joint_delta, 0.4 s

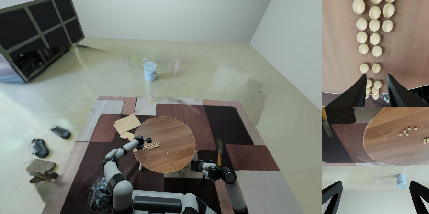R joints 49 77 111 -141 19 -68 -90, 278 -256 335, 57 -2 -82, 1 100 -2, 89. L joints -50 30 -61 -77 -2 54 -57, 497 189 37, -1 -1 -100, -92 -38 1, 26. Camera -82 5 1218, 69 1 -72, 6 -100 4

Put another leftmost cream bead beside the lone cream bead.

R500500500500500500500499 L504496500505495493502491
